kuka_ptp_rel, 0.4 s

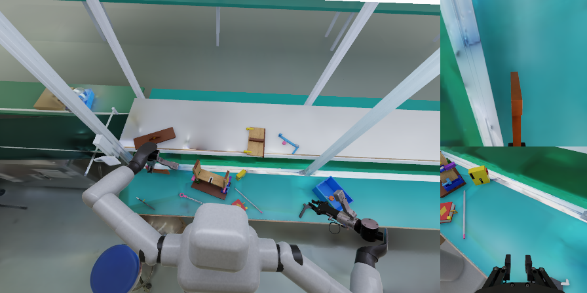R joints -74 56 63 -89 49 10 70, 259 -496 184, 55 56 -62, 60 -78 -18, 21. L joints -97 56 126 -79 -4 19 -64, 437 454 81, 1 26 -97, -100 7 0, 10. Camera 12 8 1196, 49 1 -87, 6 -100 2

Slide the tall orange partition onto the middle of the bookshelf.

L: PTP_REL {A1 -4.64, A2 3.69, A3 2.19, A4 -5.76, A5 1.20, A6 1.47, A7 -1.73}
L: GRIP(0.0)
